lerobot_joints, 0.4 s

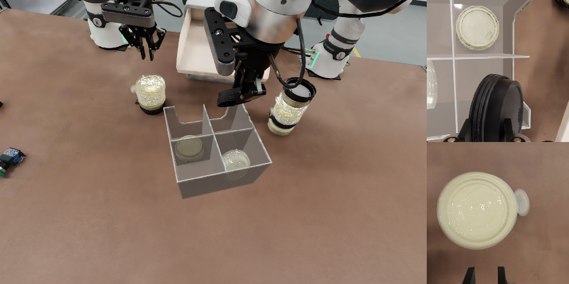R joints 14 -11 28 -144 7 135 36, 336 -228 177, 0 0 -100, 2 -100 0, 24. L joints -33 40 -8 -64 -5 96 33, 541 62 246, -21 -8 -97, -91 -34 23, 33. Camera 932 5 567, -59 2 -81, -9 99 9
{"right_j1.pos": 13.9, "right_j2.pos": -11.4, "right_j3.pos": 27.9, "right_j4.pos": -144.3, "right_j5.pos": 7.4, "right_j6.pos": 134.5, "right_j7.pos": 35.9, "right_grip.pos": 27, "left_j1.pos": -33.3, "left_j2.pos": 39.5, "left_j3.pos": -7.6, "left_j4.pos": -63.8, "left_j5.pos": -5.4, "left_j6.pos": 96.4, "left_j7.pos": 32.5, "left_grip.pos": 37}

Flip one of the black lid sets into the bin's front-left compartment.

{"right_j1.pos": 10.0, "right_j2.pos": -3.8, "right_j3.pos": 26.3, "right_j4.pos": -142.0, "right_j5.pos": 2.7, "right_j6.pos": 139.1, "right_j7.pos": 33.9, "right_grip.pos": 27, "left_j1.pos": -33.6, "left_j2.pos": 40.5, "left_j3.pos": -7.7, "left_j4.pos": -70.6, "left_j5.pos": -5.2, "left_j6.pos": 104.4, "left_j7.pos": 32.8, "left_grip.pos": 0}
